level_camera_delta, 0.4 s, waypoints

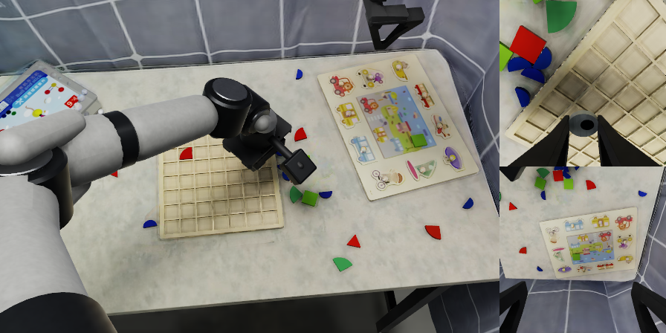R 167 503 491, 1 100 0, -10 1 99, 89. L 12 782 420, -1 100 -2, -69 -2 -72, 23. Camera 837, 0 89 46, 100 0 0

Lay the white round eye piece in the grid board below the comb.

R501503499500499500499 L427502494500553499495
